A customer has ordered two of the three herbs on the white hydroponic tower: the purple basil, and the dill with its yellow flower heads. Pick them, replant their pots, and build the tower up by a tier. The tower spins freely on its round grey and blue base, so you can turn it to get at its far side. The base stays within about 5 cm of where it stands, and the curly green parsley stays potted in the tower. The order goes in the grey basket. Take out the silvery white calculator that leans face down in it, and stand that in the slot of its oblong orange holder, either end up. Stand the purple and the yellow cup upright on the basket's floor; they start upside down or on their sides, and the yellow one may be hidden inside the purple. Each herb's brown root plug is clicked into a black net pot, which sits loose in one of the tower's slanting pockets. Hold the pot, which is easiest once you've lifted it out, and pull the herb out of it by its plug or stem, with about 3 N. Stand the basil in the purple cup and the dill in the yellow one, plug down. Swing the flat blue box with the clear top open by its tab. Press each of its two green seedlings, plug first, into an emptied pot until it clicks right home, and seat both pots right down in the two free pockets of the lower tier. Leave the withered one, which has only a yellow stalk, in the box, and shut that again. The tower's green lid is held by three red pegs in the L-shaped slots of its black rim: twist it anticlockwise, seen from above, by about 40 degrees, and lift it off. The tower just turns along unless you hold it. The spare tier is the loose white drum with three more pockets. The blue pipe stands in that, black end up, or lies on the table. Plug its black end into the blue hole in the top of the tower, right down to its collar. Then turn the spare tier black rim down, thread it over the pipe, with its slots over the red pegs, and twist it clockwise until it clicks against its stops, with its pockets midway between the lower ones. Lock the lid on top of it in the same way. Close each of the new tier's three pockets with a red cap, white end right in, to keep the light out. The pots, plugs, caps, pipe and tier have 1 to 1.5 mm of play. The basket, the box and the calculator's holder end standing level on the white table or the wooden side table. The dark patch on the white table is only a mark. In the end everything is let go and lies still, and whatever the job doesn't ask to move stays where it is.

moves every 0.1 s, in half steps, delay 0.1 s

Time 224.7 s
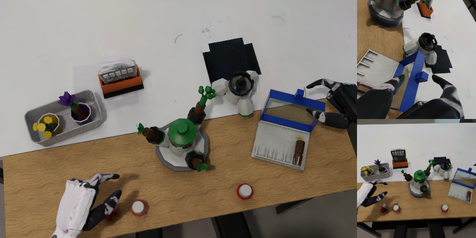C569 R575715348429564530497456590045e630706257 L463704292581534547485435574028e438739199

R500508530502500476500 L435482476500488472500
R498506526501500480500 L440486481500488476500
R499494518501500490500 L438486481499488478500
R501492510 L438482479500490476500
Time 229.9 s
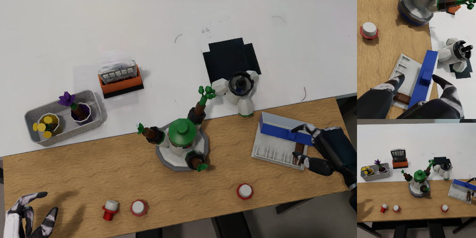C569 R566726319438572531491454589046e633714236 L436698284580504560449450570028e437737187

R488562444493500503500e470550429
R485560449495500505500
R487548462495500505500
R494542473495502503500
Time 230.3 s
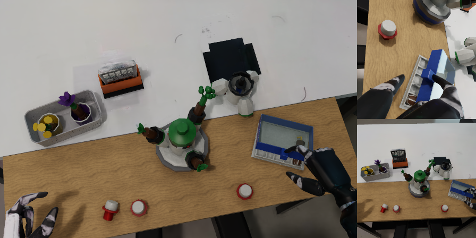C569 R563735310438572530491456589046e628721226 L436698284580504560449450570028e437737187

R497534481e469532461
R496532483e463536460
R494530483495502505500
R496522487495502503500
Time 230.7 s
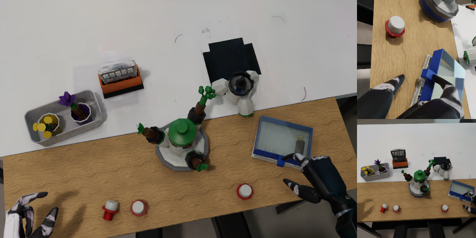C569 R563740308438572530492456589046e625725221 L436698284580504560449450570028e437737187

R499516492
R499516494e473522478
R497520492e467526475
R495520491
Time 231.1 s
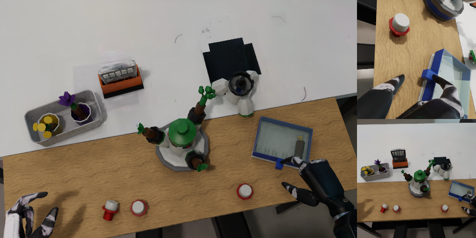C569 R563742308439572531492455589046e622727219 L436698284580504560449450570028e437737187

R496520489
R499514494
R499508496e487510490
R498504498e487508492
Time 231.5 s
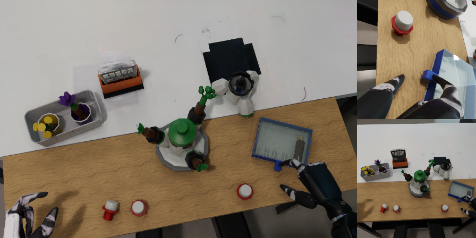C569 R563744307438572530492456589046e620729217 L436698284580504560449450570028e437737187

R498504498
R501504496
R501502496
R501502496
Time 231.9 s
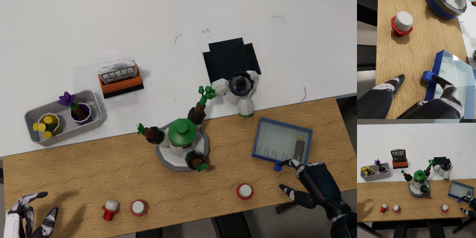C569 R562744307438572530492456589046e619729217 L436698284580504560449450570028e436737188

R500504498
R500504498
R501502496
R500502498
R500502498
R500504498
R495478493500498502500 L520502515500510512514
R487452490499496504500 L540502528498520524514
R467436491503490508500 L547500535498526528508
R454436497506486511500e472520522 L545496537498524530500
